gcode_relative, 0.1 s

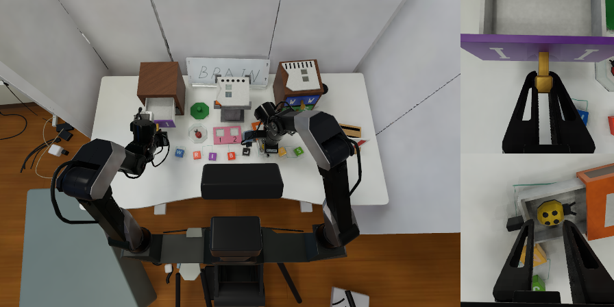R 332 -139 48, 6 9 -99, 100 -3 5, 30. L 369 275 121, 71 -1 -70, -1 -100 0, 14. Camera -10 8 983, 32 0 -95, -2 -100 0

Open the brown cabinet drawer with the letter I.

T1 G91 G1 X0.2 Y-0.6 Z-0.1 A0.5 B0.1 C-4.0 S30.4
T2 G91 G1 X0.0 Y0.0 Z0.0 A0.0 B0.0 C0.0 S0.0
